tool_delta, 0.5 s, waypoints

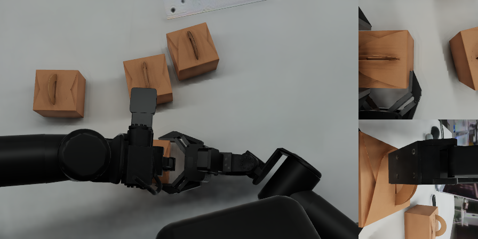R -50 1006 81, -95 31 6, 6 -1 100, 93. L -70 933 71, -1 100 1, 100 1 -5, 79. Camera 1050, 0 98 17, 100 0 0

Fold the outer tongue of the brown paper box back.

R500500500500500500495 L490501519500499500499
